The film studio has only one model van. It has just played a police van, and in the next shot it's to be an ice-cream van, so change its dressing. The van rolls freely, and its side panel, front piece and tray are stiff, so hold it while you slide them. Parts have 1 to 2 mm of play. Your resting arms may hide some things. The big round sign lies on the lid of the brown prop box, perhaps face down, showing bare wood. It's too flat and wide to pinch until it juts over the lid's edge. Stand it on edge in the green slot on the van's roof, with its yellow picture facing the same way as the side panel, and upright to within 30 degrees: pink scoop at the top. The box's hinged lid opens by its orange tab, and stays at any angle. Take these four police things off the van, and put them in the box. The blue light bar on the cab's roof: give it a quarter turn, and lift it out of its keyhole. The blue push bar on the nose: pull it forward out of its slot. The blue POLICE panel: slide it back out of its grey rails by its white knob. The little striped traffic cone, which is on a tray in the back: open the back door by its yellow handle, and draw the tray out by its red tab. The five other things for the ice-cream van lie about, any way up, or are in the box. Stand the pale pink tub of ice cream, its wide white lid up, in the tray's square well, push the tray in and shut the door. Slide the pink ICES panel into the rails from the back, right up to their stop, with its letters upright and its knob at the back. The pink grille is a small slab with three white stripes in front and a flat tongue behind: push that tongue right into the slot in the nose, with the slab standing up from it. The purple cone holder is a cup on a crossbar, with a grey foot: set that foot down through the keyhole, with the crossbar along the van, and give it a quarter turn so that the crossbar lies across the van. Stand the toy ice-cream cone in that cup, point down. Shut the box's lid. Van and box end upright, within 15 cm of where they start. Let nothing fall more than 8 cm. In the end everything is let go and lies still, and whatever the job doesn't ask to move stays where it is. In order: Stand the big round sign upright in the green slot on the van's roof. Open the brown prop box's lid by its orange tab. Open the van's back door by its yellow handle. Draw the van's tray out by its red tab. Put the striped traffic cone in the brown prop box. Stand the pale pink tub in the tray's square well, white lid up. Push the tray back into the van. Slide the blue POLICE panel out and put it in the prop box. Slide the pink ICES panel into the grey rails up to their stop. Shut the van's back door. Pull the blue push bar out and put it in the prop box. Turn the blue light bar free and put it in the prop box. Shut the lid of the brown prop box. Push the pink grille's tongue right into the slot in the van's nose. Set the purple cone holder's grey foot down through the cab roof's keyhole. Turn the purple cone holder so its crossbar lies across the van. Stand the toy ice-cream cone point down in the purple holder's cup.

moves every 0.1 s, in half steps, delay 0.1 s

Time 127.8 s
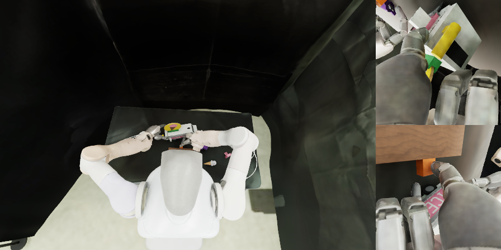C564 R495788350442573463471440426035e570682319 L462785371557582511482500598073e387700299

R500510500494500500500
R500508500494500500500
R500506498
hold
hold
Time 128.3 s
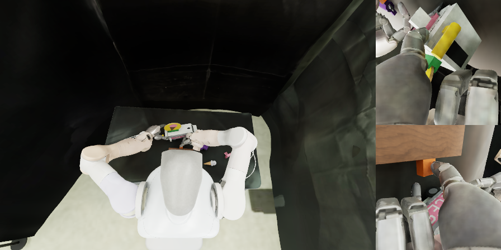C564 R495790350442571460472436428035e570684319 L462785371557582511482500598073e387700299

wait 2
R500484500
R500466500
R512446501500498506505
R526432501501498512505
R566442500505496528506
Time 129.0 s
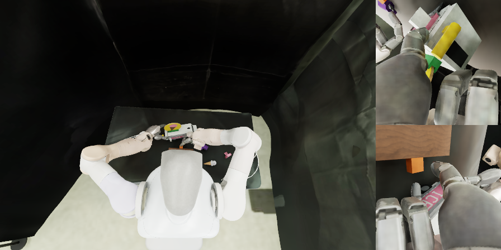C564 R497781349440569459475435428036e575680316 L462785371557582511482500598073e387700299

R598456497508494544505
R608460494507496548506
R608460494507494550505
R605466482518490545509
R602474467530488538507
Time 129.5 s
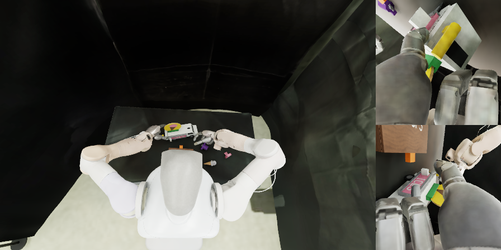C564 R520769348421545459504436423044e598681302 L462785371557582511482500598073e387700299

R595492449543496518510
R589510437552506501508e575536368
R588528457535532486507e566548340
R591546475513558473505
R589548481509564472505
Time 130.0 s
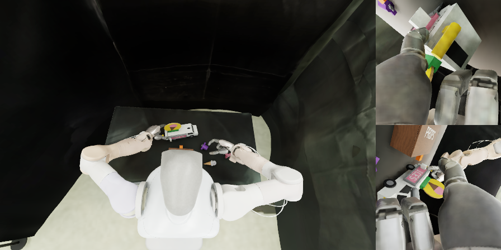C564 R548771335416552484499469405059e616692266 L462785371557582511482500598073e387700299

R589548485509566472500
R589548483507566472500
R589550479507564472500
R589552479507564472505e497484482
R589552479507564472505e513476525
